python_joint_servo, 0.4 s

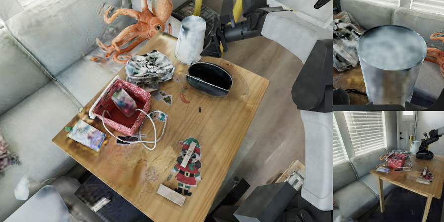R joints -33 146 126 -35 -54 -51, 553 -218 44, 72 50 -48, 58 -81 3, 56. Camera 255 230 545, 34 -30 -89, -65 -76 1
arm.servo_j([-0.576, 2.553, 2.194, -0.606, -0.950, -0.892])
arm.gripper.move(0.056)

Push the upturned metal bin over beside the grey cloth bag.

arm.servo_j([-0.558, 2.571, 2.177, -0.570, -0.935, -0.855])
